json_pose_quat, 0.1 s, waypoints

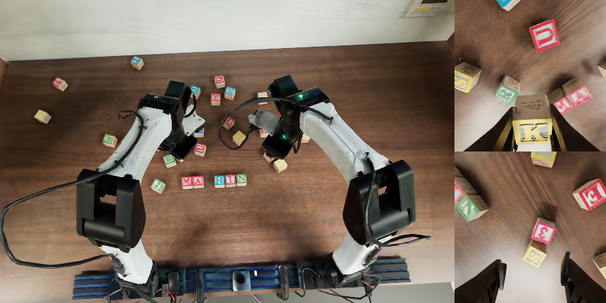R 338 -109 114, 0 16 -99, 82 -57 -9, 55. L 340 156 101, 0 1 -100, -59 -81 0, 31. Camera 22 31 908, 36 -1 -93, -4 -100 -1
{"right": {"position": [0.338, -0.109, 0.114], "rotation": [0.069, -0.885, -0.459, -0.038], "gripper": 0.055}, "left": {"position": [0.340, 0.156, 0.101], "rotation": [0.003, -0.951, 0.311, 0.002], "gripper": 0.031}}

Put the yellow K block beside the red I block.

{"right": {"position": [0.373, -0.159, 0.117], "rotation": [0.036, -0.946, -0.321, -0.030], "gripper": 0.056}, "left": {"position": [0.342, 0.104, 0.115], "rotation": [-0.004, -0.980, 0.196, -0.021], "gripper": 0.014}}
